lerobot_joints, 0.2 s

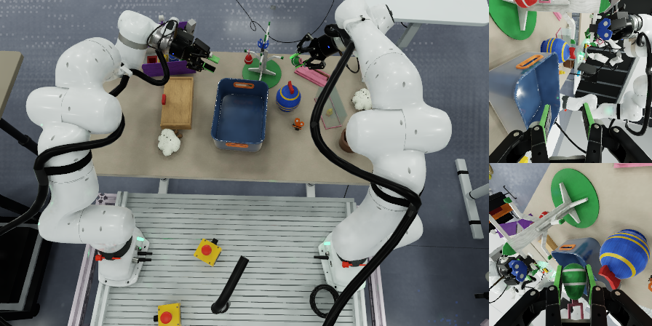R joints 18 21 -18 -98 58 107 13, 643 -210 182, 3 72 -69, -56 -56 -61, 36. L joints 1 31 -8 -90 -66 92 29, 602 94 193, -27 -91 -31, 0 -33 95, 50. Camera -184 -23 1149, 39 0 -92, 3 -100 2
{"right_j1.pos": 17.6, "right_j2.pos": 21.0, "right_j3.pos": -17.9, "right_j4.pos": -98.3, "right_j5.pos": 58.2, "right_j6.pos": 107.5, "right_j7.pos": 12.5, "right_grip.pos": 41, "left_j1.pos": 0.8, "left_j2.pos": 31.4, "left_j3.pos": -7.7, "left_j4.pos": -90.0, "left_j5.pos": -66.4, "left_j6.pos": 92.1, "left_j7.pos": 29.4, "left_grip.pos": 56}

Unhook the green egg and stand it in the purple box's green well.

{"right_j1.pos": 19.9, "right_j2.pos": 15.3, "right_j3.pos": -16.2, "right_j4.pos": -104.6, "right_j5.pos": 58.0, "right_j6.pos": 112.7, "right_j7.pos": -1.8, "right_grip.pos": 40, "left_j1.pos": 0.7, "left_j2.pos": 32.2, "left_j3.pos": -11.0, "left_j4.pos": -92.7, "left_j5.pos": -73.0, "left_j6.pos": 90.7, "left_j7.pos": 24.8, "left_grip.pos": 56}
